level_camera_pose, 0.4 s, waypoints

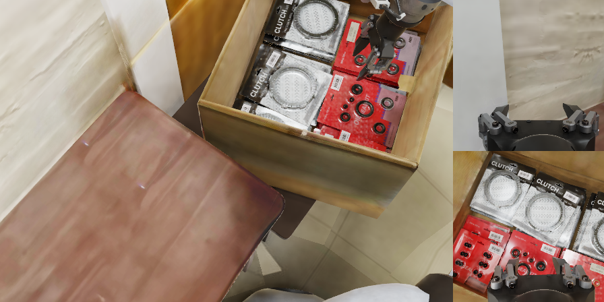R 264 849 503, -18 98 -1, -3 0 100, 57. L -411 705 27, -39 27 88, 91 -1 41, 90. Camera 857, 0 94 35, 100 0 0
R566712376482598499497500600057 L397676257461527588591499541090

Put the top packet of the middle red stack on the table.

R577737368501600503490497599057
